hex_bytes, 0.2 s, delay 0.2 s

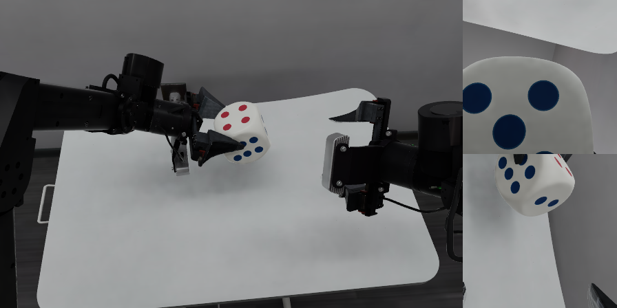R 162 519 357, -60 53 60, 6 -71 70, 83. L 4 568 428, 92 38 6, -15 20 97, 73. Camera 714, 0 83 55, 100 0 0

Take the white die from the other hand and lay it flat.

81580785284387D7220007E97DB85785087C7049DC
